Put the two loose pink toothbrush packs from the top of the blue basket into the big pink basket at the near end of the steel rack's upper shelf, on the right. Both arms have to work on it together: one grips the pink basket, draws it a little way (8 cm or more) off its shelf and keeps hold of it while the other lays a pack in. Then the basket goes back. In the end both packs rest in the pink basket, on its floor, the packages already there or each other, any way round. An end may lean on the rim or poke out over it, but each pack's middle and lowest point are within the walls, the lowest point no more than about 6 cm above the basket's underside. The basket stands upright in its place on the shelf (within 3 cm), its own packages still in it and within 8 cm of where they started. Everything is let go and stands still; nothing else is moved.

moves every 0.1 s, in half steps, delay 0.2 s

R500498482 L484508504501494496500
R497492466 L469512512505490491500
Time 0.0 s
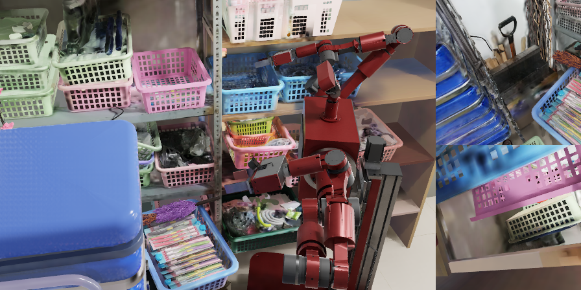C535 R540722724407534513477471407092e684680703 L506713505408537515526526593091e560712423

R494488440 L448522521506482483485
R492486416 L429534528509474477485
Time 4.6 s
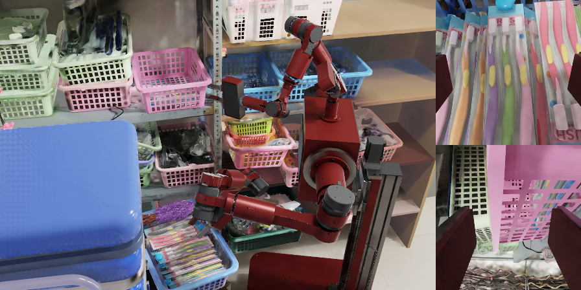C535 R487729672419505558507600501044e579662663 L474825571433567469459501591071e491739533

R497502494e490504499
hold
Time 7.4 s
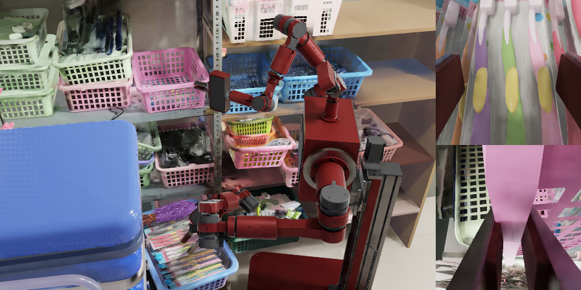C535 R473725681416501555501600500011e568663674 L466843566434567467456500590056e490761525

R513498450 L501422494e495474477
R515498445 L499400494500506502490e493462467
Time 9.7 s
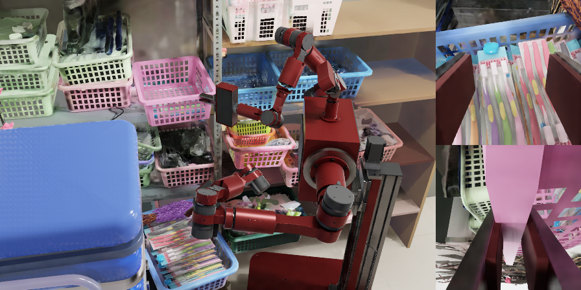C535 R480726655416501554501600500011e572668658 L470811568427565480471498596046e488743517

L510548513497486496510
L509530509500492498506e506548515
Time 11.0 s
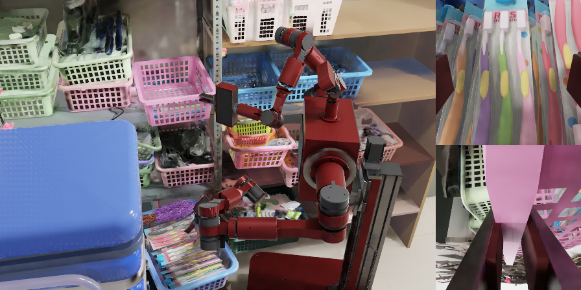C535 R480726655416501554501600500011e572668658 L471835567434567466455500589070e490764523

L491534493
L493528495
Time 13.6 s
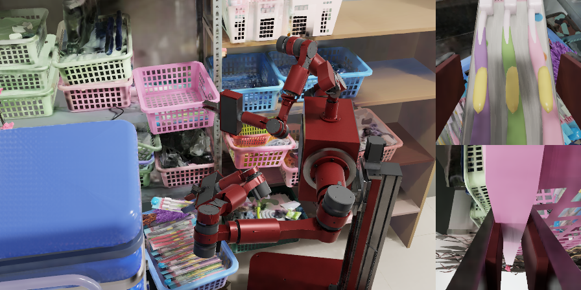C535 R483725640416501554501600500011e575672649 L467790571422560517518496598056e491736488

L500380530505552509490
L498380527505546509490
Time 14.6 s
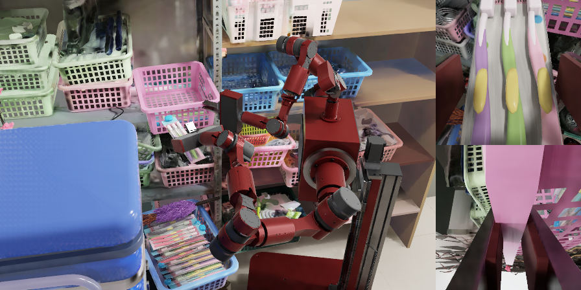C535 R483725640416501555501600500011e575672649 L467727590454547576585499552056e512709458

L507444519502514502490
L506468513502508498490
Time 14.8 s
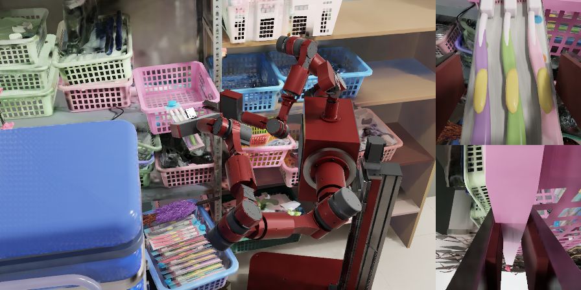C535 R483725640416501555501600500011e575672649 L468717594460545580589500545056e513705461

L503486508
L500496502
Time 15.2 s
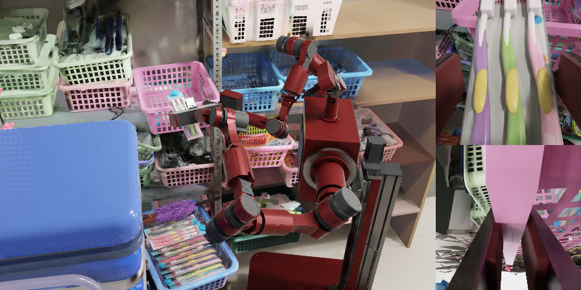C535 R483725640416501555501600500011e575672649 L469710596464544582592499540056e512703463

L498500516
L498500531498498500490
L495500553496496499490
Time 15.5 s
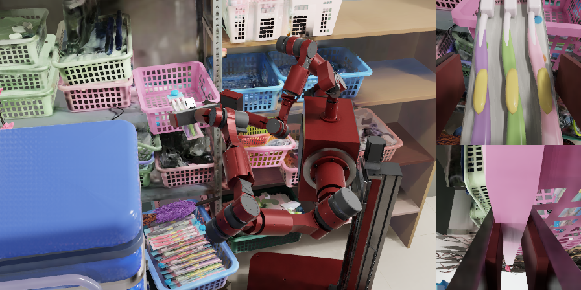C535 R483725640416501555501600500011e575672649 L469710597465544582592499540056e511703464

L492500572496496499490
L493500594494494499490
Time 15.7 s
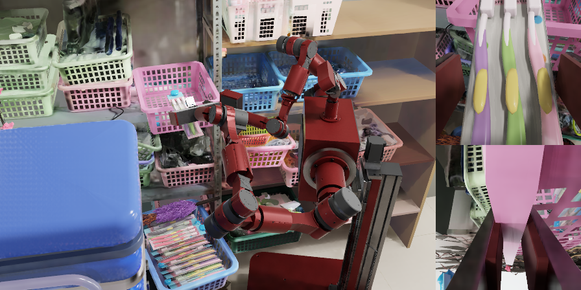C535 R483725640416501555501600500011e575672649 L469711601464546581591499541056e510701468

L491502612492492497490
L486504617492492497490
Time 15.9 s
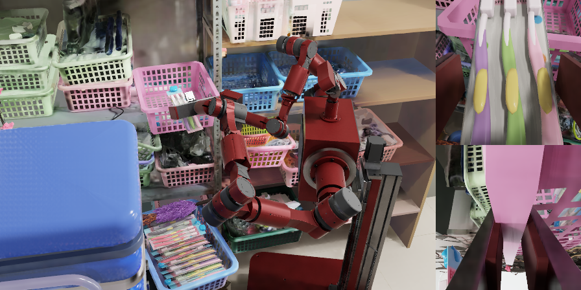C535 R483725640416501555501600500011e575672649 L468710609463547580590499543056e509697477

L482504620492494499490
L472506619494496499490
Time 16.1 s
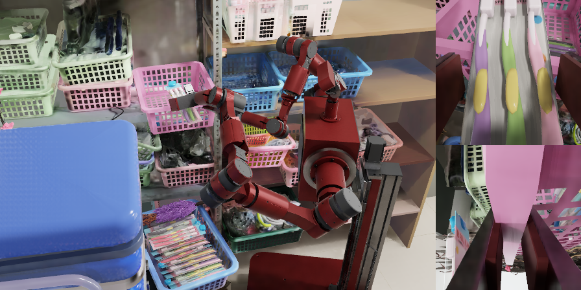C535 R483725640416501555501600500011e575672649 L466710622461550577589499546056e508692490

L464508616494498497490
L453508610494498497490
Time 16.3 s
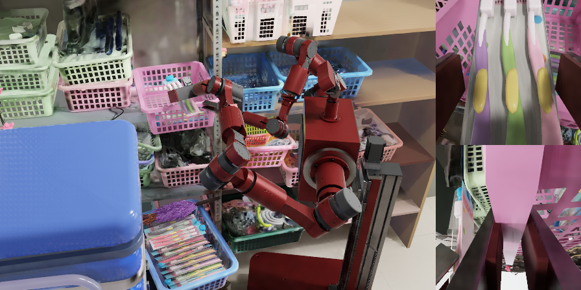C535 R483725640416501555501600500011e575672649 L463710634459551575588500548056e507689504

L446510606
L452512591497500496490
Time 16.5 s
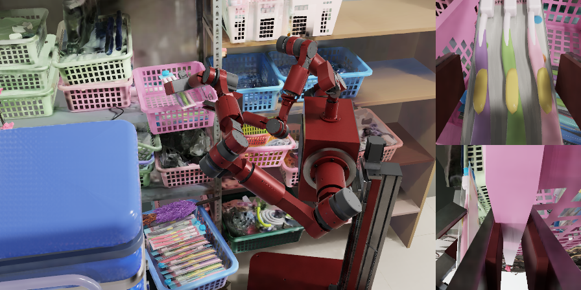C535 R483725640416501555501600500011e575672649 L458710646458554573587501549055e507690518

L461514582
L472530562495500497490
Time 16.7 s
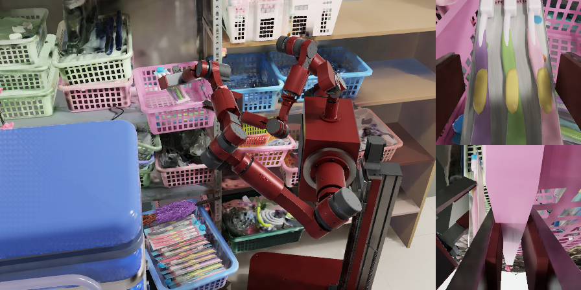C535 R483725640416501555501600500011e575672649 L452711657458555572587501549055e507693533

L482546545493500495490
L490562532493500495490
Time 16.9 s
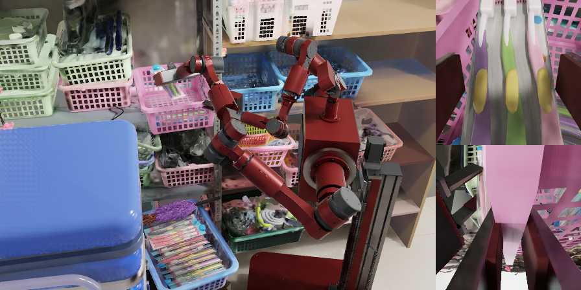C535 R483725640416501555501600500011e575672649 L447713664459556572587501549055e508698545

L493574521493500495490
L492576515494500497490
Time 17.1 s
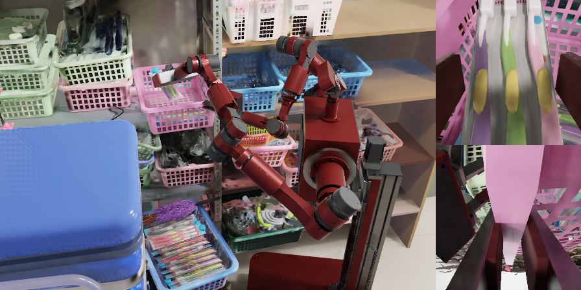C535 R483725640416501555501600500011e575672649 L446718668460559570587500549055e509702552

L492574515494500497490
L492570515493500495490
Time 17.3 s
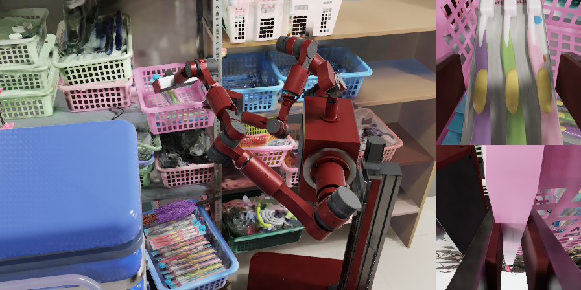C535 R483725640416501555501600500011e575672649 L445726670462561569587500549055e509706555

L492568515493500495490
L495550511
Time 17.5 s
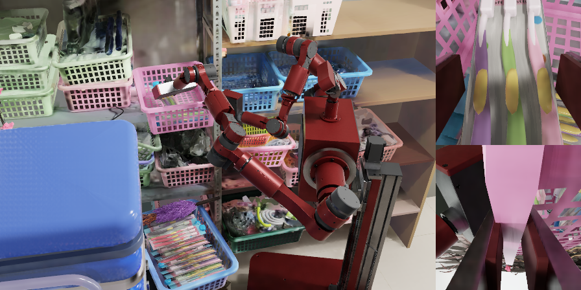C535 R483725640416501555501600500011e575672649 L444734672463564568587499549055e508710557

L499532506496500499490
L498514502498500498515e505502509
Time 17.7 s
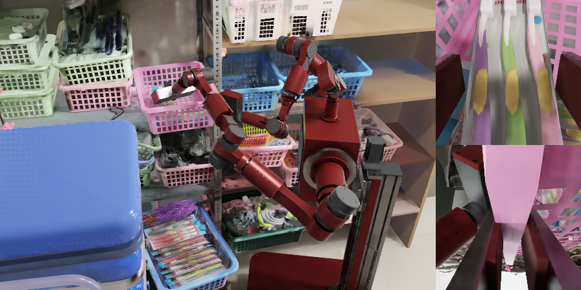C535 R483725640416501555501600500011e575672649 L443741674464566566587499549055e509713560

L498502500500498500515
L500500500500500500509
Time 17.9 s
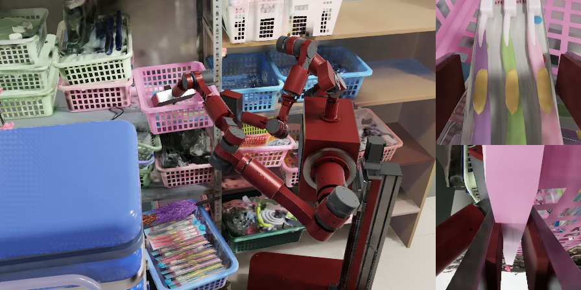C535 R483725640416501555501600500011e575672649 L443744674464567565587499549058e509715562

hold
hold
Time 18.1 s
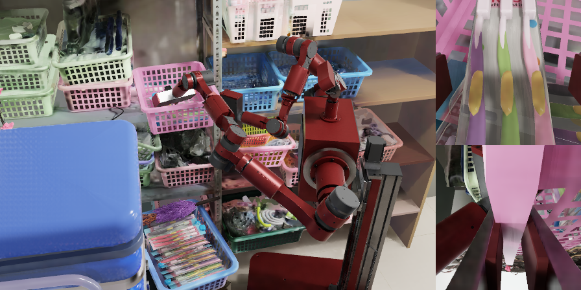C535 R483725640416501555501600500011e575672649 L443745674464567565587500549071e509715562

hold
hold
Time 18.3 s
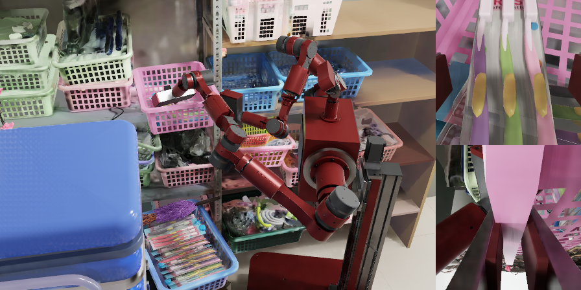C535 R483725640416501555501600500011e575672649 L443744674464567565587500549071e509715562

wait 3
L505488489
L511476480
L520452467
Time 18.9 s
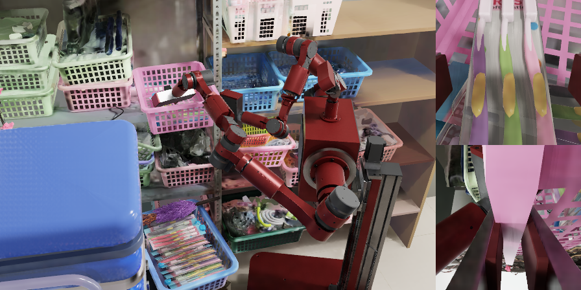C535 R483725640416501555501600500011e575672649 L444744674464567565587500548071e509714561

L524436454
L528416440
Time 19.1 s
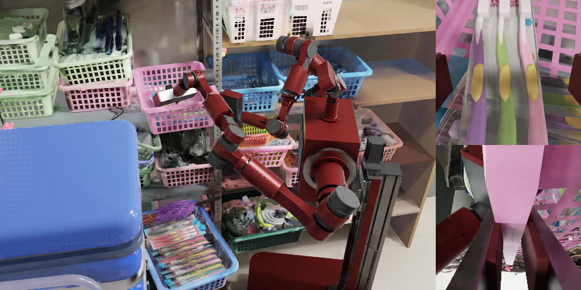C535 R483725640416501555501600500011e575672649 L446741672465567565588499548071e508711557

L533408433
L535412420
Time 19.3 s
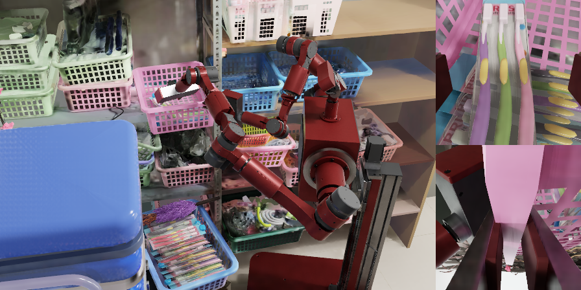C535 R483725640416501555501600500011e575672649 L449734666465567565588499548071e507705550

L534422412
L524446398500496502500
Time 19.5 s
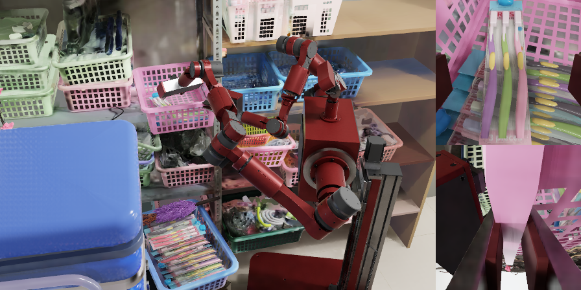C535 R483725640416501555501600500011e575672649 L452724659464567565588500548071e507698542

L514466383
L511484379500498500500
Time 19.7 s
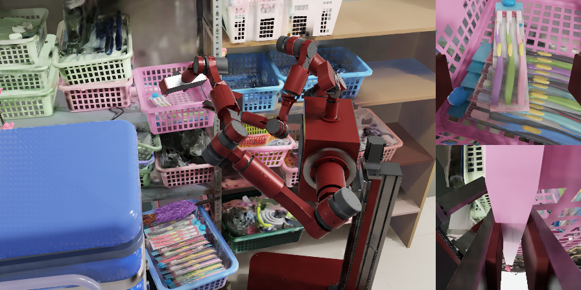C535 R483725640416501555501600500011e575672649 L456716649464567565587500549071e508692531

L503490374500494500500
L507506378500494500500
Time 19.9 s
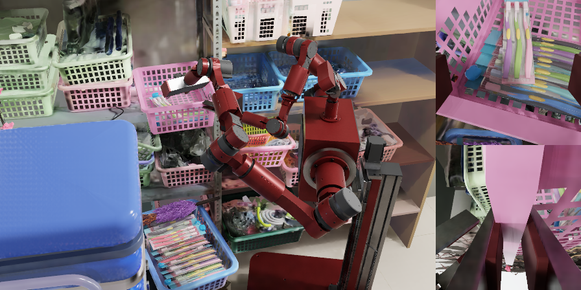C535 R483725640416501555501600500011e575672649 L458714636463567565587500550071e507689518

L507514376500492500500
L506538386500488500500
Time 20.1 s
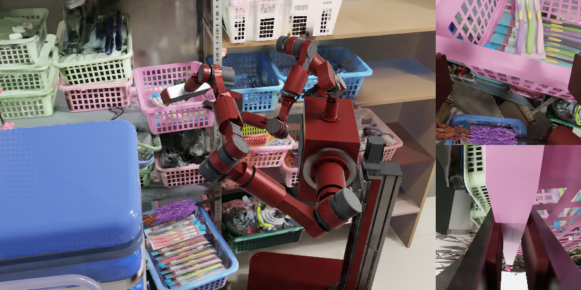C535 R483725640416501555501600500011e575672649 L459714623462567564586500551071e507689505

L505558394500486500500
L503580417500482502507
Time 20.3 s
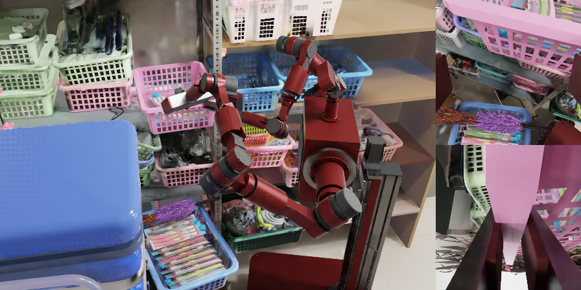C535 R483725640416501555501600500011e575672649 L460717610460567562584500554071e508690492

L505602437500478502507
L504614457500478500507
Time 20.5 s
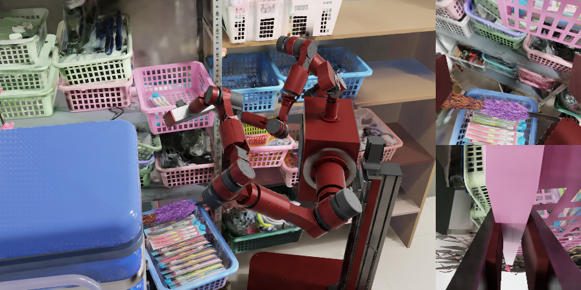C535 R483725640416501555501600500011e575672649 L461724599456567559580500560074e510692482

L504620471500478500506
L507622477498476500507
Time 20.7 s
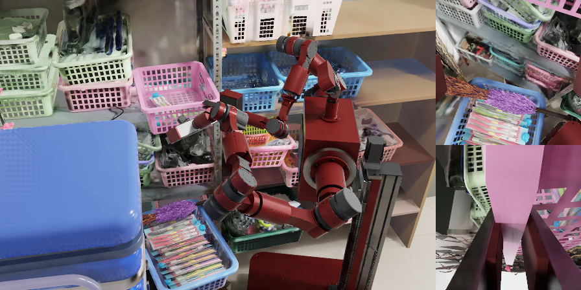C535 R483725640416501555501600500011e575672649 L461735594450567555574500567080e510695477

L510622483498474500505
L506620487498470502500
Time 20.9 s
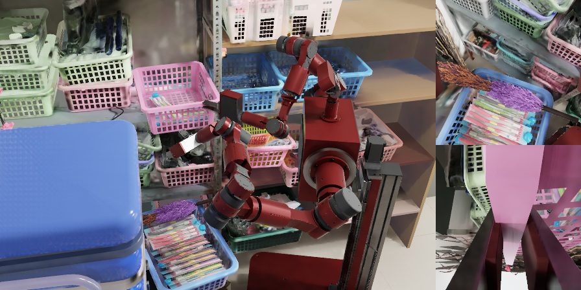C535 R483725640416501555501600500011e575672649 L462748591446567551568499574085e508698476

L511624488498466500500
L513624490498460500500
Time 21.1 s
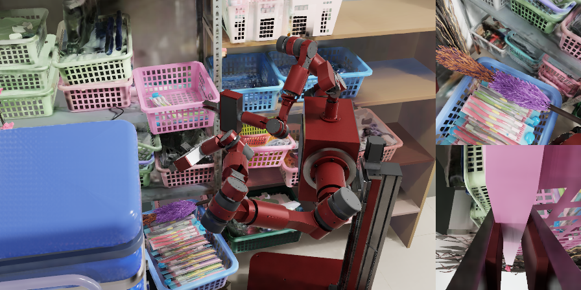C535 R483725640416501555501600500011e575672649 L462761589440567544559499581088e504703479

L515622492498460500500
L518624496498456500500
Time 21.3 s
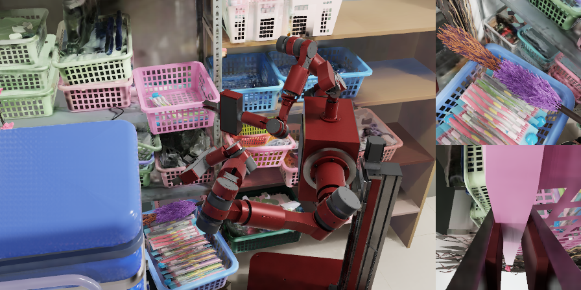C535 R483725640416501555501600500011e575672649 L463774587434567534546499589088e499709487

L520626499498452500500
L520622501498452500500
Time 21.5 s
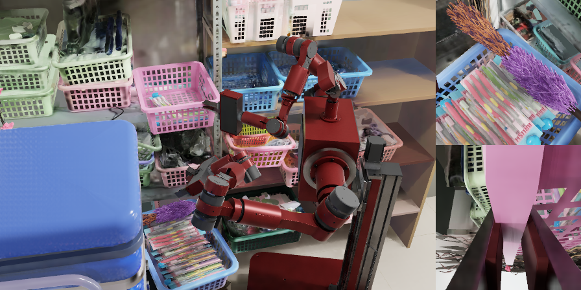C535 R483725640416501555501600500011e575672649 L464788586429567522530500596088e494716498

L520620499500450500500
L520606499498458498500
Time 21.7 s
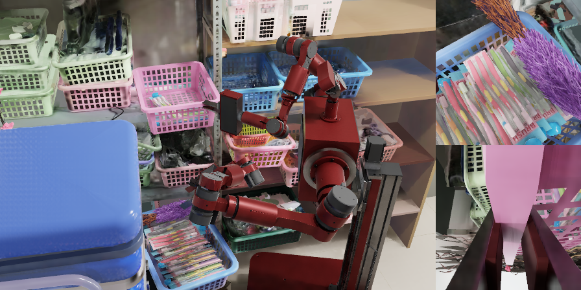C535 R483725640416501555501600500011e575672649 L466801586426567508511500599088e491725513

L518588501498466498500e509564581
L514562502500476500500
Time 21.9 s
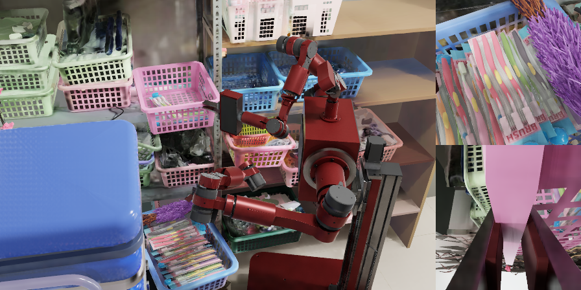C535 R483725640416501555501600500011e575672649 L468813586426567495493500600088e490734525

L510540501500486500500
L506518499500494500500
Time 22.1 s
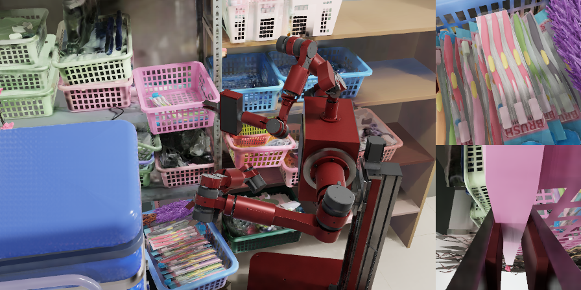C535 R483725640416501555501600500011e575672649 L469821586427567486481500598088e490740532

L502504500
hold
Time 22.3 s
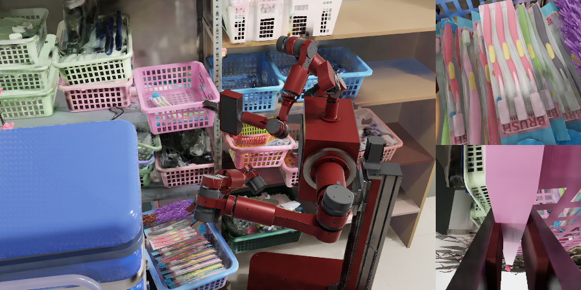C535 R483725640416501555501600500011e575672649 L470825585428567482476500597088e491743535

hold
L496514501
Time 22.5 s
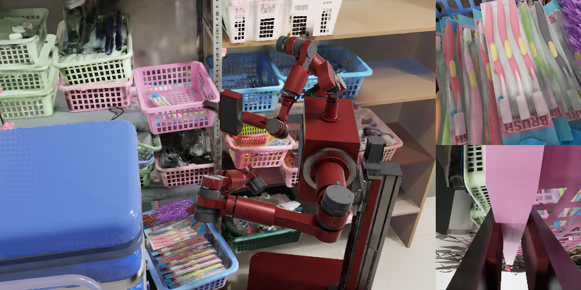C535 R483725640416501555501600500011e575672649 L470825585428567482476500597088e491744535

L492526499
L490542499500502498500
L486554500
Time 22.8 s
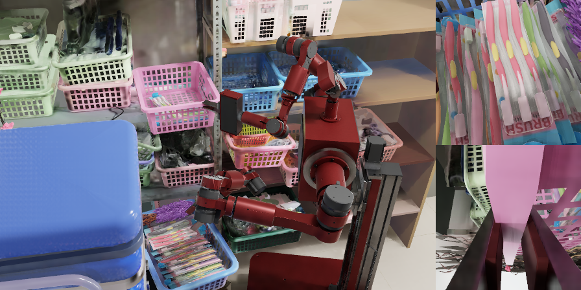C535 R483725640416501555501600500011e575672649 L470827585428567481475501597088e491745535

L487548496500502500500
L489538495
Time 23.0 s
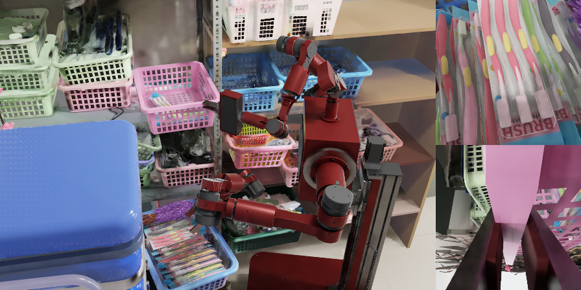C535 R483725640416501555501600500011e575672649 L468832585428567482476500597088e491747535

L489534495
L489532495e501532490
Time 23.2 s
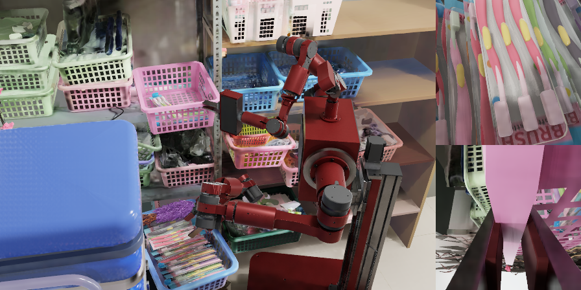C535 R483725640416501555501600500011e575672649 L467836585428567483477500597088e491751535

L494528497e501530490
L495524497
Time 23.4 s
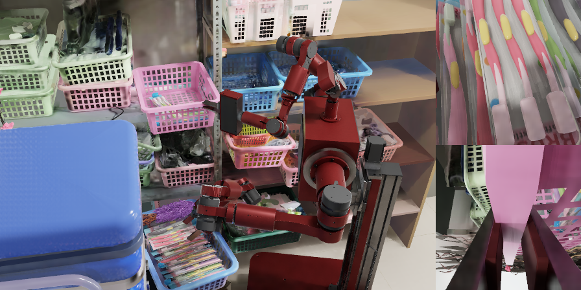C535 R483725640416501555501600500011e575672649 L466840584428567483477500597088e491753535

L498512498500502498460
L498504498498502498460
